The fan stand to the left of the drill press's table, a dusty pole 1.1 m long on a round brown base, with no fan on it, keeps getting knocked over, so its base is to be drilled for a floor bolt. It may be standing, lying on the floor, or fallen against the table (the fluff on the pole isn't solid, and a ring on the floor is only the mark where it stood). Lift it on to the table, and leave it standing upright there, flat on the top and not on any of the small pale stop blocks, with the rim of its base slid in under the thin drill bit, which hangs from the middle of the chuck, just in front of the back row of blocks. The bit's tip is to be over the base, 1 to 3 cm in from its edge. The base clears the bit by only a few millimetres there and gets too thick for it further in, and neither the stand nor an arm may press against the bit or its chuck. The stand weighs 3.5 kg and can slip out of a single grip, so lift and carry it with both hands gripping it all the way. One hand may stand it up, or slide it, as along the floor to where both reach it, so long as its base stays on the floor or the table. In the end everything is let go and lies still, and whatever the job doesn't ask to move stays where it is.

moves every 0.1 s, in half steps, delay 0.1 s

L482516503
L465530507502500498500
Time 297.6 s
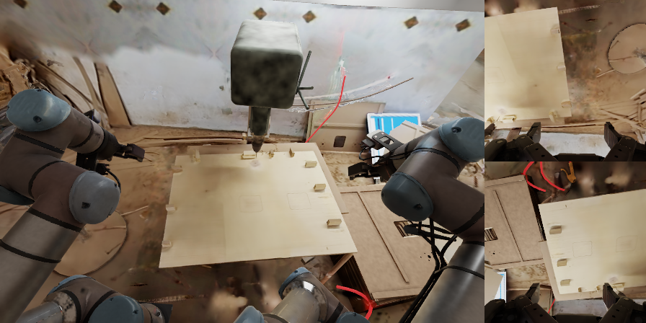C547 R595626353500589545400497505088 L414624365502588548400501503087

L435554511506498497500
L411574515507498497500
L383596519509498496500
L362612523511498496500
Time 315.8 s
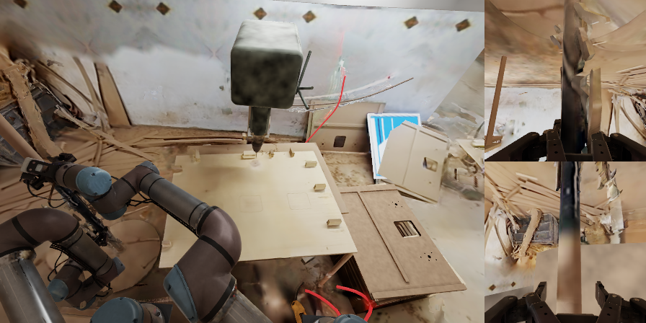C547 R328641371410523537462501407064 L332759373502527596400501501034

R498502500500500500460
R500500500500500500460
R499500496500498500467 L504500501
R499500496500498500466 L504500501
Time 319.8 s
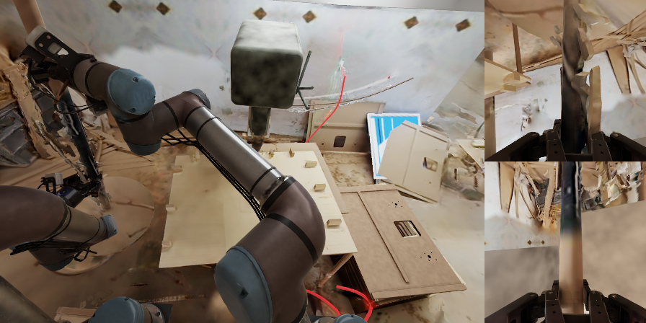C547 R383552381414501550450490414034 L360667385511528595404476517034

R575352500502510510490 L533346514504508511490
R577354497502510510490 L538346515504510511490
R583356498502512510490 L548350515504510509490
R587360497502512510490 L554354514504512509490
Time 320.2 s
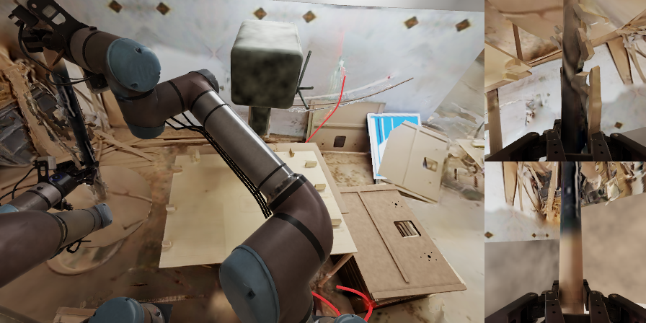C547 R390536381416498553447489416034 L363650387513528595406473521034

R596366500502514508490 L568362515503512507490
R602372500501516506490 L578368515503514506490
R609380503501516504490 L593378516503516504490
R615386504501518504490 L605386518501516504490
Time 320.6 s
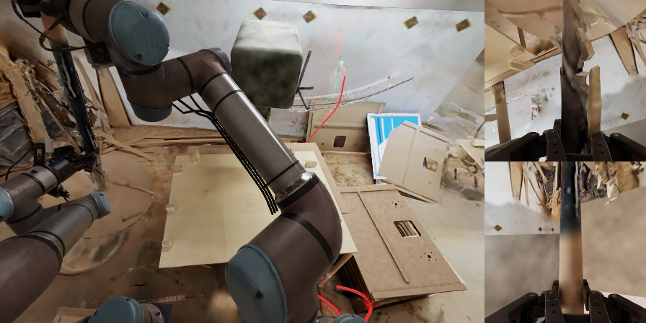C547 R400521382418496558443488419034 L371635389517528594408470526034

R624398506500518502490 L618398518500516502490
R628406510498518500490 L628408518500518500490
R633418511498520500490 L640422516500518498490
R637428514496520499490 L647432514498518498490
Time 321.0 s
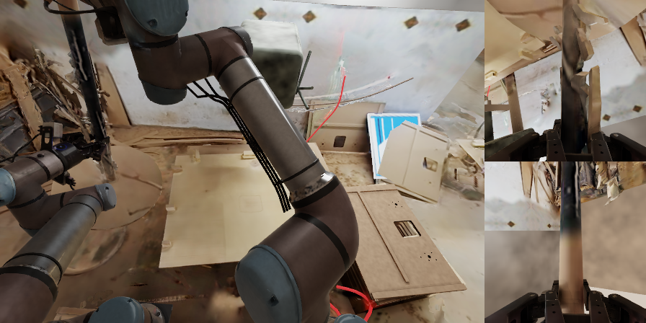C547 R413510383423496563437487423034 L385624392524529593410470533034

R640440516495520497490 L657446512497520496490
R642452517495522495490 L663458511495520495490
R642464519493522495490 L669474508495520493490
R645476521493522493490 L673484507495520493490
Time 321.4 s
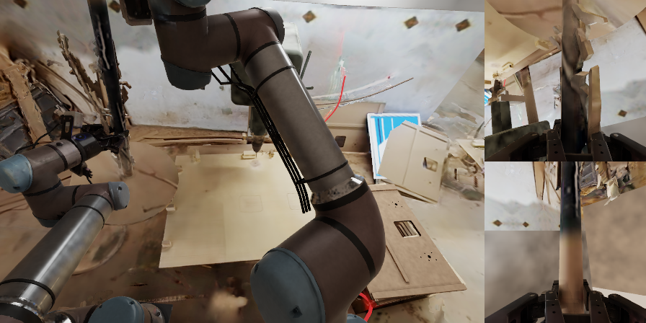C547 R429504386428500570431486429034 L403618394532531590413473541034

R643490523492522491490 L676498504492520491490
R643500525492522491490 L680510502492520489490
R643510525492522489490 L683520499492522489490
R643518525492522489490 L685528498491522487490
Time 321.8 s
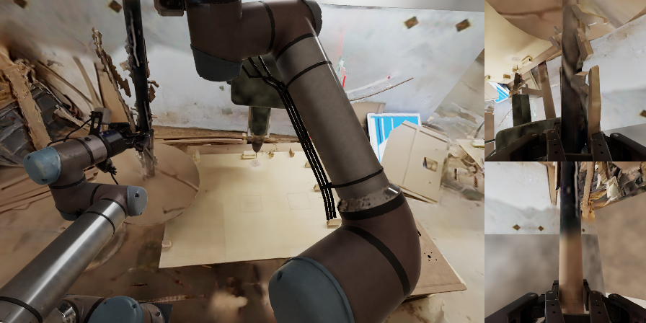C547 R445503389435505576425486436034 L424618395541533585416478549034

R643526525492524489490 L687534498491522487490
R643532525492524489490 L689538498493522487490
R643538525491524487490 L691544497493520487490
R643540523491524487490 L691546497493520487490
